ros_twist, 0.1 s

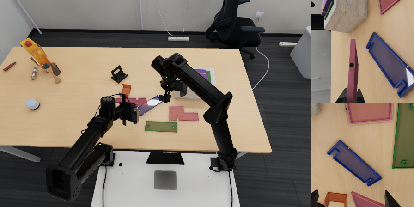R 303 13 182, 9 11 -99, -99 10 -8, 67. L 253 166 141, 64 -63 -45, -53 6 -84, 6. Camera -189 31 905, 51 3 -86, 4 -100 -2

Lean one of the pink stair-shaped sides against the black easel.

right_twist: {linear: {x: 0.000, y: 0.000, z: 0.000}, angular: {x: 0.00, y: 0.00, z: 0.00}}
right_gripper: {position: 0.067}
left_twist: {linear: {x: 0.006, y: 0.005, z: 0.002}, angular: {x: 0.00, y: 0.00, z: 0.00}}
left_gripper: {position: 0.000}
